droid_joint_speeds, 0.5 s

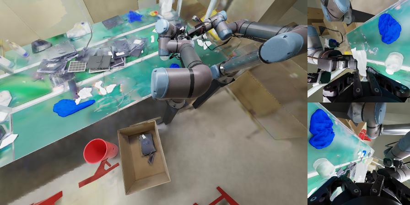R joints 83 -114 140 -123 -22 -18, 339 71 1087, 17 91 -37, -39 41 83, 79. L joints 62 -113 135 -156 -122 -29, 376 66 1096, 28 -74 -62, 30 68 -67, 23. Camera -263 629 1728, 34 -17 -93, -46 -89 0

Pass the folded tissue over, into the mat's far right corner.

[0.00, 0.01, 0.00, -0.01, 0.00, 0.01, 0.92, 0.00, 0.00, 0.00, 0.00, 0.00, 0.00, 1.00]
